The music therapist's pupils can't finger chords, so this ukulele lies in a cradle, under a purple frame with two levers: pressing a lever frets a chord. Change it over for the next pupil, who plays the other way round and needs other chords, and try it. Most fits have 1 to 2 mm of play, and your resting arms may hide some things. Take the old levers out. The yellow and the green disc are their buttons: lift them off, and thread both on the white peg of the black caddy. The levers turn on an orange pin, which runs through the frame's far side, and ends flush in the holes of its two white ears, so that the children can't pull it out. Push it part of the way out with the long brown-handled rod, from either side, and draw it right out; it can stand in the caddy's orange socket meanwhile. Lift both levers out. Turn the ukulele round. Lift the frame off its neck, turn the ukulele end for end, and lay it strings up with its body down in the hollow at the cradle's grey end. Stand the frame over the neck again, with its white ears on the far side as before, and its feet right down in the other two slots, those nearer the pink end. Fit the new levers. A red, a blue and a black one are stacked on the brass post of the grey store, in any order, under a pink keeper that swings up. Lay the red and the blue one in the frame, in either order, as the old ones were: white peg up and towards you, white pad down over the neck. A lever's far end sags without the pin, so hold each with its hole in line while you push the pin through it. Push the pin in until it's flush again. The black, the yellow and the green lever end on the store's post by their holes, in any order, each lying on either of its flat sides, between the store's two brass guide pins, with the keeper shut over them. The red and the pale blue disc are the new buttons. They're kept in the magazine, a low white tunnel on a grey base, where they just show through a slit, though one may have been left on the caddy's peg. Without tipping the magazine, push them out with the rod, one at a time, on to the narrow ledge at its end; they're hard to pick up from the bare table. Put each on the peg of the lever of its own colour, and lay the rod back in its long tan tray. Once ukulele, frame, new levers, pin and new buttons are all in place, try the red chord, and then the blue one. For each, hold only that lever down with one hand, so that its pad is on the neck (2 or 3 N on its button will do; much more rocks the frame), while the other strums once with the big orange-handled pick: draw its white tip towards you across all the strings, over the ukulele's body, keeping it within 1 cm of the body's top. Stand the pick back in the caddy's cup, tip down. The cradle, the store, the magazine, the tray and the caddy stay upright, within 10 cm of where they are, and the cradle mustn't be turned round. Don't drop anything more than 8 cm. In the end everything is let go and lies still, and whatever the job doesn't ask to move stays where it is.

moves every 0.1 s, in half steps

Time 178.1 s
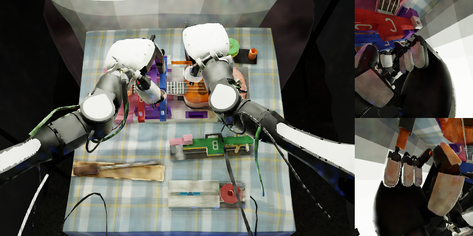C570 R503701358435575514496515401006 L487694342567574499501501600041

R491502501 L452480501497498499500
R484502500 L439486503496498500500
R478500499 L433494504495496503500
R479498500 L451506503
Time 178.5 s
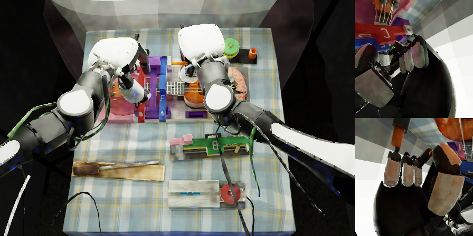C570 R500701358435575514496515401006 L477692342566575497500504600042

R482500501 L474512504
R490500499500500500523 L489518502
R496500500500500500523 L496522498
R502500499498500501517 L501518497
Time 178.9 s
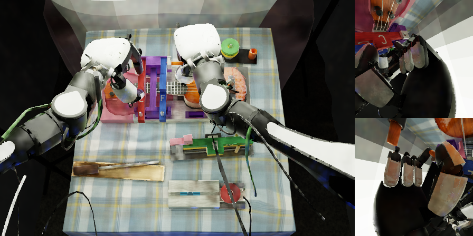C570 R498701358435575514496515401014 L474694342566575498499503600042

R507502500500500500511 L503512498
R532502500500500500508 L502508499500500500460
R558502496500500500506 L502504499500500500460
R561498481488498507506 L500504500498500501469
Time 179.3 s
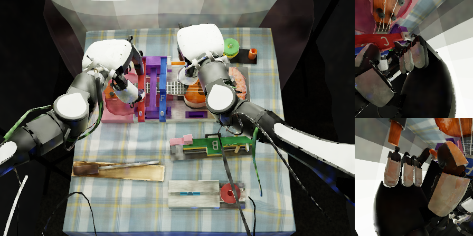C570 R499700357433573512498515401019 L475695342567575498499503600035

R555496463480496514505 L502504499498500501469
R529494474485498511505 L502502499500500500469
R510496489495500503505
R500500500499500498505 L501504497
